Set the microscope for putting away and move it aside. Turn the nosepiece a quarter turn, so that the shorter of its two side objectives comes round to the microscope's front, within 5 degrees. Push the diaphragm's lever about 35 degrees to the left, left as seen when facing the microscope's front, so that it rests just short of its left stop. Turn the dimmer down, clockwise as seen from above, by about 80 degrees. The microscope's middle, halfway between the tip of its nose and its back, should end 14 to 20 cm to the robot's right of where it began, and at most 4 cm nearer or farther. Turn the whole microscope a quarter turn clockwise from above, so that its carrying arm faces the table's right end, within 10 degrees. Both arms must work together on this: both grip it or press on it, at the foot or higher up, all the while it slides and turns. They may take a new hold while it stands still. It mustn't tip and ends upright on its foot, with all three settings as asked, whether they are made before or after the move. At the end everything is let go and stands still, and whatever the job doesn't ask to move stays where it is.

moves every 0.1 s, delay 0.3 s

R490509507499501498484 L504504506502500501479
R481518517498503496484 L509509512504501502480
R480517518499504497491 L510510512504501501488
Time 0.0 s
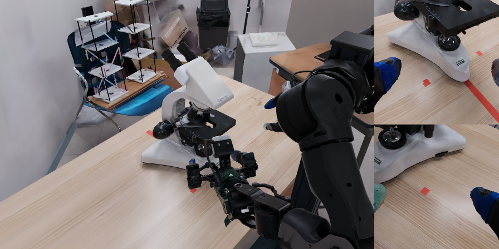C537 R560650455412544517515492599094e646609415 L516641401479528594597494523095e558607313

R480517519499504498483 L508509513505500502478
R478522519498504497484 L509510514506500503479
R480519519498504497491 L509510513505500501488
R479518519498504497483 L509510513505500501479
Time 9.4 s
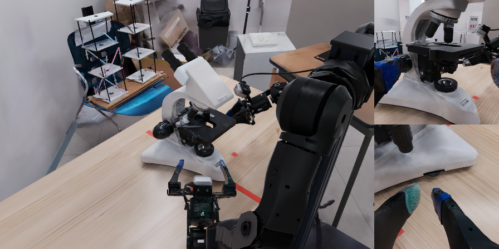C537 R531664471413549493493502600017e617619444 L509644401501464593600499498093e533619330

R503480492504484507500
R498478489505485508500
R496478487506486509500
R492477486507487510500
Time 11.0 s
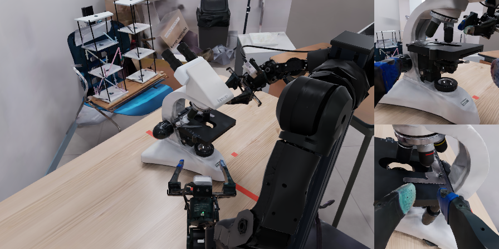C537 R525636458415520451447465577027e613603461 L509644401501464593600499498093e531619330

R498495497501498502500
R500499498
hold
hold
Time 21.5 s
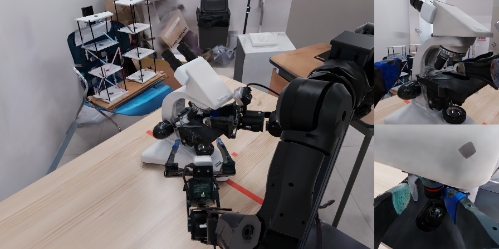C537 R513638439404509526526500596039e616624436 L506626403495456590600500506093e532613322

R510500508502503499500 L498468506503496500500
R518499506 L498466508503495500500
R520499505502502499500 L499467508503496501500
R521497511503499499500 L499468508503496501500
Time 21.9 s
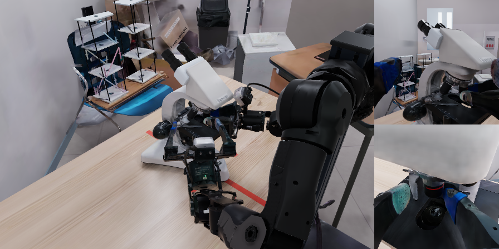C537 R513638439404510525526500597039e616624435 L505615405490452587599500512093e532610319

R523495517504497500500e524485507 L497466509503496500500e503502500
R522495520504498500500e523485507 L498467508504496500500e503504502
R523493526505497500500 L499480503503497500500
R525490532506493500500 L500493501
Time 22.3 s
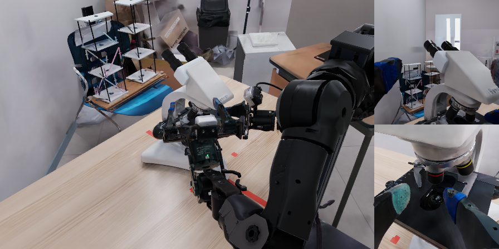C537 R520637437403510522522499598039e622622436 L503603408484449585598500519093e531608318

R525490536508493500500
R522489538509492501500
R521489539510490501500
R516493537509494500500
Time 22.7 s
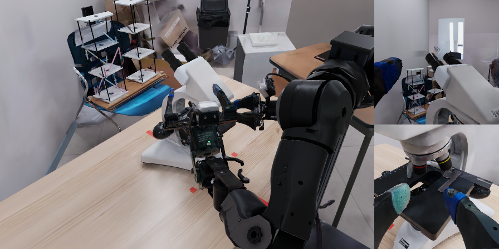C537 R530634444401509509509494599039e632612442 L503595410482447583598500522093e531608318

R498493535512496500505
R482490535516495502505
R472488538518495504509
R468490536517497504507
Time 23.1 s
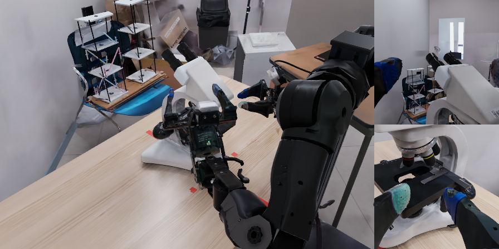C537 R537632452401509493492487599040e636602449 L503595410481447583598500522093e532608318

R473491529513499503500
R472490527512498503505
R469492526513497503505
R474490524510499504500
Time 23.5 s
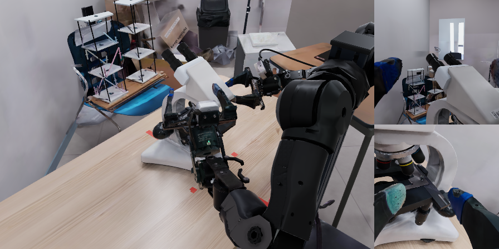C537 R528630461402508484482468593049e627607452 L503595410481447583598500522093e532608318

R477493518506500503500
R478496513503500502500
R478495510502500502500
R488494511502502502500
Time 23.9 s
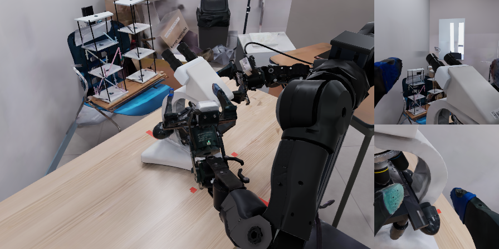C537 R518629465403508478476457587054e617610455 L503595410481447583598500522093e532608318

R490494512502502502500
R489495511
R488494510501502502500
R490495509
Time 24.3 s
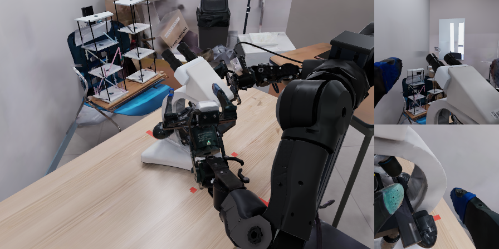C537 R511630465404509474473456586054e608611456 L503595410481447583598500522093e532608318

R491495511502502502500
R491494510502502502500e490493506
R491494511502502502500e491492507
R493494511502502502500
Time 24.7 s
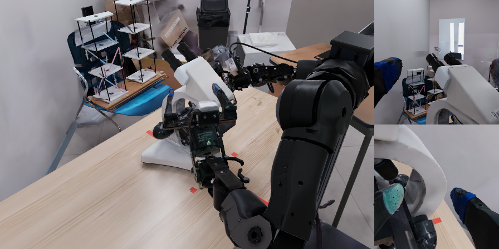C537 R508630465404509472471457585054e605611456 L503595410481447583598500522093e532608318

R495494513502503502500
R497493511502504503500
R498493512502504503500
R499493511502504502500
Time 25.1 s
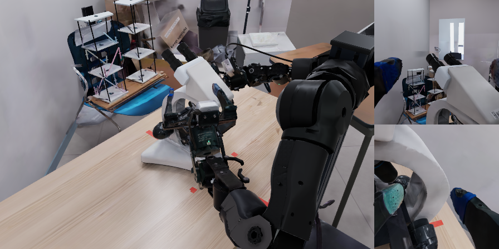C537 R506631464405510470468457584054e602610457 L503595410481447583598500522093e532608318

R499493511501503502500
R499494511501503502500
R499494512502504502500
R499493512502504502500
R499493512502504502500
R499494512502504502500
R499494512502504502500
R499494512502504502500
R499494512502504502500
R499494512501504502500 L500503502e501503502
R499494512501504502500 L500509507499496500500e503509506
R499495508501502502500 L501517515497491500500e507517512
R499495508502502502500 L504522523497489499500e510524519
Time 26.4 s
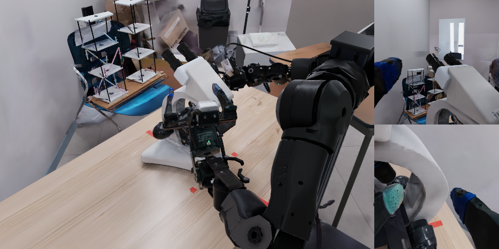C537 R505631465405510470469457585054e601610457 L503595410481447583598500522093e532609318

R499495508502502502500 L508520530498488499500e511529527
R499494508501503502500 L514515537499489499500e511530534
R499495509501503502500 L520507541502490499500e511529540
R500496508501502501500 L524497542504491500500e510526543
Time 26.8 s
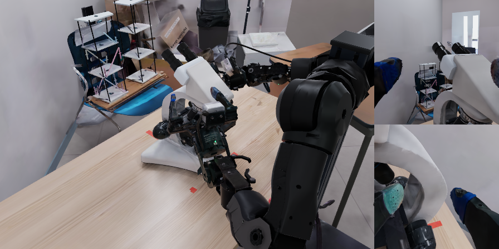C537 R505630465405509470469457585054e601610457 L503602416470451582593501536093e535615323

R500496508 L527489540505493501500e508521543
R499495508502502502500 L528482534505496501500e507515539
R499495507502502502500 L524482526505498501500e505510531
R499495508501503502500 L516486516504499501500e503506521
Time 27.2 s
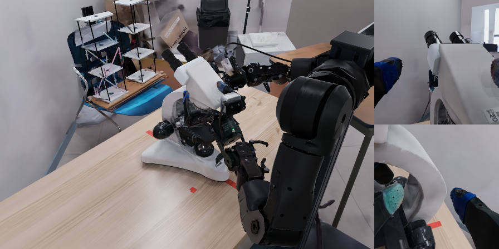C537 R505630465405509470470457585054e601610457 L510605430456451576586502551093e539625336

R499495508501503501500 L508494508e501502510
R499496507 L504498504
R500496507 L502500502
R500496507 L502501502
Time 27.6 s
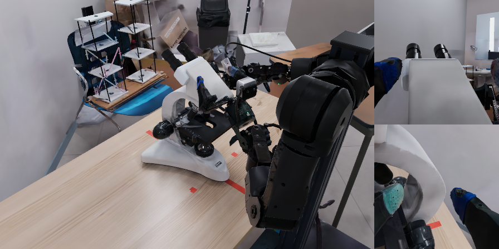C537 R505630465405509471470457585054e601610457 L517600438453447571584499554093e541629346

R499496506 L502501501
R499496507 L502501501
R500496507 L502501501
R500496507 L502501501
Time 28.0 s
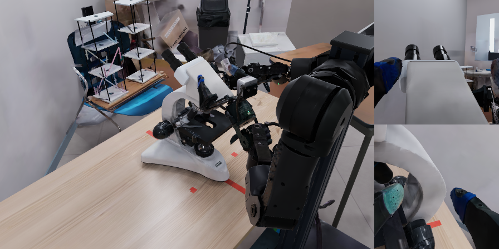C537 R505630465405509471470457585054e601610457 L517600439453447571584499554093e541629347

R499496507 L502501501
R499495507 L502501501
R500496507
R500496507
R499496507
R499496507
R500496507
R492495505500499502500 L496508502500495500500
R484494503500496501500 L493517503500489500500
R479494502500496501500 L492522504500490499500e525505515
R481495501500497501500 L494520504501494498500e525504513
R489498503 L493515501500495497500
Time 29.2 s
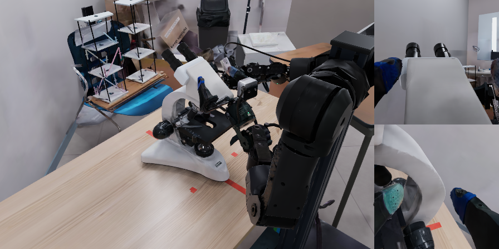C537 R503630465405508469468457585054e599610457 L517602439451447569581501558093e542629348

R491498503501500501500 L496514501499498498500
R491498502501499501500 L496512501
R490498501e485491502 L495513502e509501506
R493497503 L496508501e509501505
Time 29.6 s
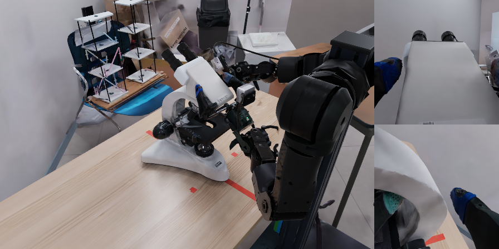C537 R498629463407508463463459583054e591609457 L515607441446446565577500564093e548631353

R496498504502500501500 L496507499501498498500
R495497504 L498508500
R494497504501500501500 L497510500
R495498503 L496509500500498499500
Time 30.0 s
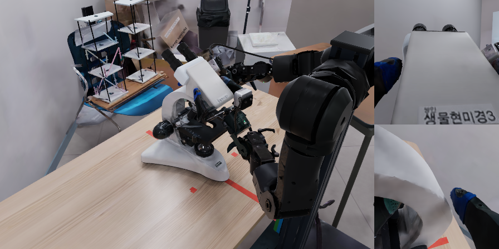C537 R495631461409509460460459582054e587607457 L514610442446446565577501564093e550631354

R495497503501500501500 L496509500
R496497503 L496506500
R497497504 L497503499
R499498504 L497500499
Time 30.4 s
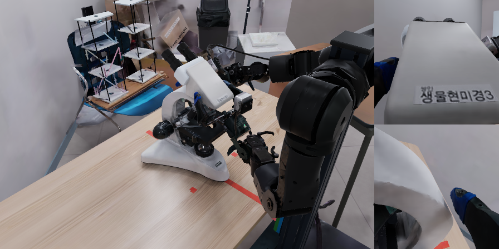C537 R494631460409508459459460582054e584606456 L514614442446446564576501565093e551631355

R499498504 L497500499
R499498504 L497500499
R499498504 L497500499
R499498504 L498499499
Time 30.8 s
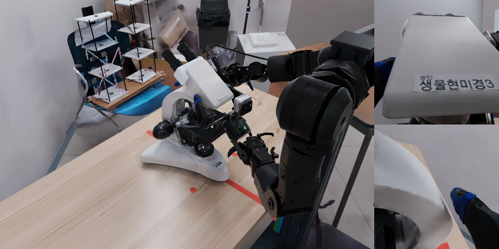C537 R493631460410508458459460582054e582606456 L513616442445447564576501565093e552631356

R499498504 L498499499
R499498504
R499498504
R499498504
R499498503
R499498503
R499497503
R500497503
R500497503501501501483 L500501500500500500477
R500497503500501501483 L500501500500500500477
R500498503500501501490 L499500499500500500486
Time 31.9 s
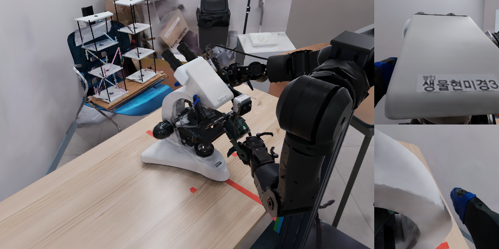C537 R493631460410508458458460582054e582606456 L513616442444447564575500566093e552631356

R500499502 L500500499500500500486
R500499503 L499500499500500500486
R500499503
R500499503500500500480
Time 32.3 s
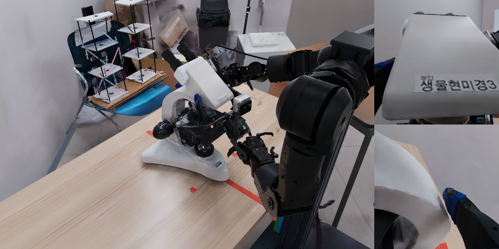C537 R493631460409508458459459582038e582606456 L513616442445447565576500565086e552631356

R500499502500500500480
R501499502499500500484
R501499502499500500484
R501499502499501500484
R501499502
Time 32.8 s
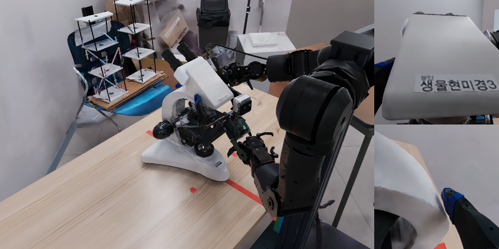C537 R493630461409508458459458581035e582605456 L513616442445447565576500565086e552631356

hold
hold
R500498502
hold
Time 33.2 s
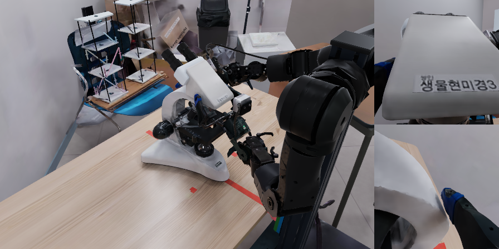C537 R492630461409508458459458581035e582605456 L513616442445447565576500565086e552631356

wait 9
R501496491498497501490 L503497499501500501490
R503491482496493503490 L506495497502501503490
R504487476495491504490 L509493496504502505490
R505484471494489505490 L511490495505502506490
R507482468492487506490 L512489495505502507490
R508480466490485507490 L514488495505502507490
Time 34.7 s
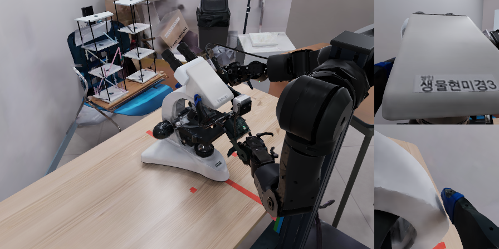C537 R492630460409509458459457581035e582605456 L513616442445447565576500565086e552631356

R509479469490487507490 L513487496504503507490
R510479472490489507490 L513487496504504506490
R513479476490492507490e515500506 L514487498503507505490
R515479478490494508490e518499507 L514487499503509505490
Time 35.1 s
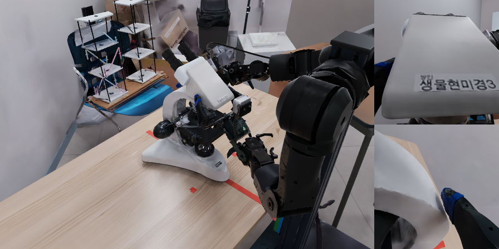C537 R493630460409509459459456580035e584606457 L513615441446446564577499564086e551631356

R517478479490494508490 L514486499503509504490
R516477478491494509490 L514486499503509504490
R515477478491494509490 L513486498504509504490
R515478476491494509490 L512486498504509503490
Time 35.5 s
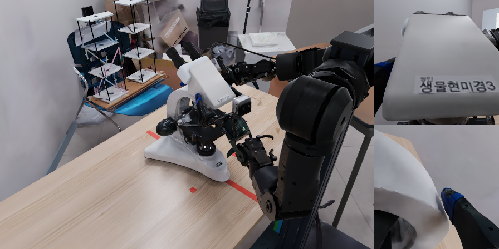C537 R496630462407510464464456582035e590605459 L515615442450448569581499558086e550631354

R515478477492494509490 L511486498504509503490e486498492
R515477476492494510490 L510485497504509502490e486497492
R515477476492495510490 L509485497504509502490
R515477477493495510490 L509487498503509501490
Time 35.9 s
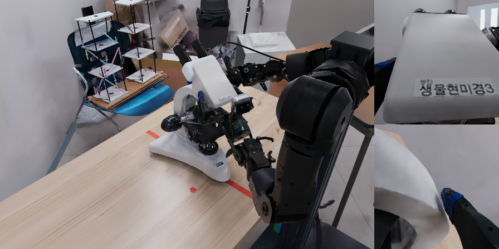C537 R502630466404509475473456586034e598606460 L518616444459451577588501547085e547630351

R515476476493495510490 L509487498503509501490
R500500500500500500490 L500500500500500500490
R500500500500500500490 L500500500500500500490
R492500495 L498499498
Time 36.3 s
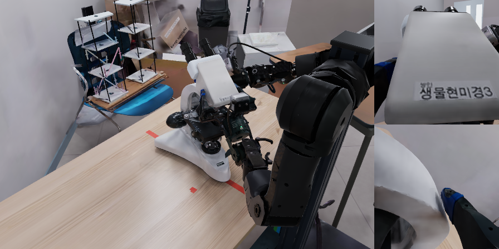C537 R506630469402509484481456588034e605606460 L520616445467455583593500537085e543629348

R494498495
R495498495
R495498495
R494493487497497504490 L501495497503500500490
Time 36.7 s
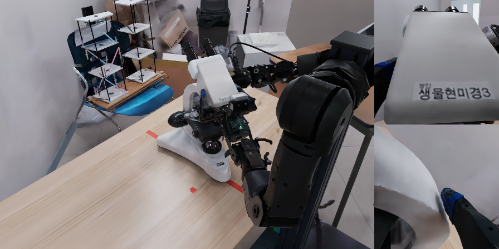C537 R507630469402509484482456588034e606606460 L520616445468455584594500535085e542629348

R494487478494494506490 L502492494504499501490
R494484471493491507490 L503490492506500502490
R494479464493488509490 L504487490508500503490
R495476461492487510490 L505485489508500503490
R496473457491485511490 L506484488509500504490
R498473460492487511490 L507484490508502504490
R501473464492489511490 L509485492508504504490
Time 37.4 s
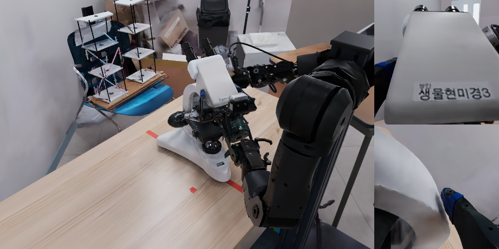C537 R507630469402509484482456588034e606606460 L520615444468456584594500535085e542629347

R507473468492493512490 L510485495506507504490
R510474470492496512490 L511485496506509503490
R512475470492496512490 L510486497505510502490
R511475470494496512490 L509486496505510502490
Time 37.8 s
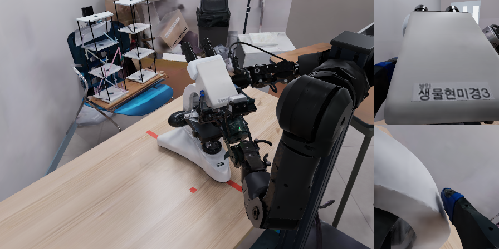C537 R507630468401509486483454587034e607606460 L520615443469455584594499534085e542629346

R510474468495496512490 L509485496505510502490
R509473468496496512490 L507485496505509501490
R509473468496496512490 L507487496505509500490
R509474467497496512490 L507488496505509500490
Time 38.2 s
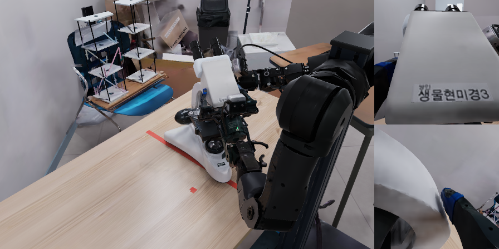C537 R513630471400508499496455589034e614605459 L523615444481457588598499521085e539628345

R509474466498495512490 L505487496505509500490
R508474464499495512490 L504488496505509499490
R507475464499495512490 L503488495504509499490
R506474463500495512490 L501488495504508498490
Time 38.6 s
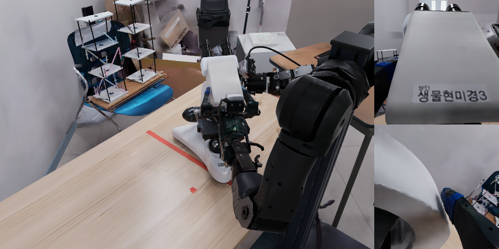C537 R520630472401508513508456589034e621604458 L526615444492459591600499508084e536627344

R506474462501494512490 L501488496504508498490
R506473462501494512490 L500488496504508498490
R505472462502495513490e510503492 L500488497504508498490
R505473462502495513490e510504491 L499489497503508498490
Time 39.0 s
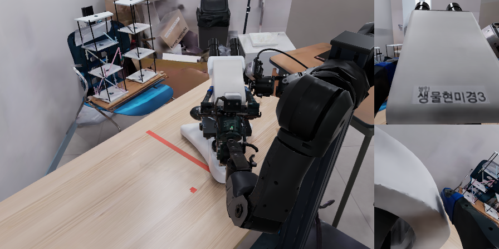C537 R527630473404508525519456588034e625602457 L529615444504461592600499495084e532625343

R505472461502495513490 L499489497503508497490
R504472461503495513490 L498489498503508497490
R500500500500500500490 L500500500500500500490
R500500500500500500490 L500500500500500500490
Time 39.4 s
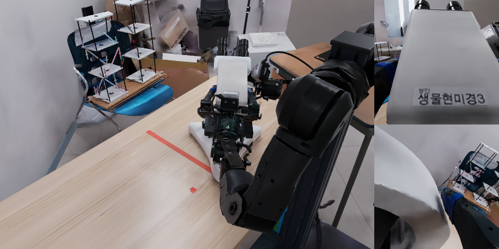C537 R532630473407508537530455584034e629602455 L531615444516463592598499482084e529624343

R491499496500497500490
R485497497
R488498497e492508500
R489497494499498502469e493507499
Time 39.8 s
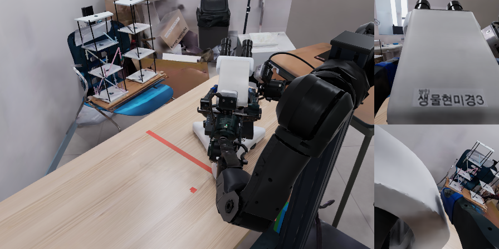C537 R534630472408508538531454583034e630601454 L532615444520464591598498478085e528623343

R490498494499498502469
R490496492498498503469e494507499
R491496493498498503490
R488496494498498503490e492509499
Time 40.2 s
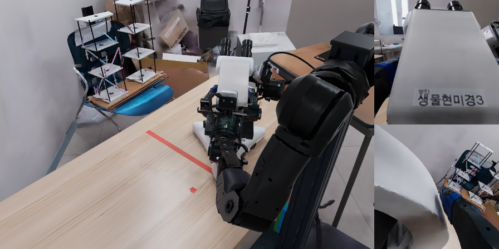C537 R534630473408508538530453583032e630602455 L532615443519464591598497478084e528623343

R491498494498499502490
R493499493498498501490
R493499494498498501490
R493500494498498501490
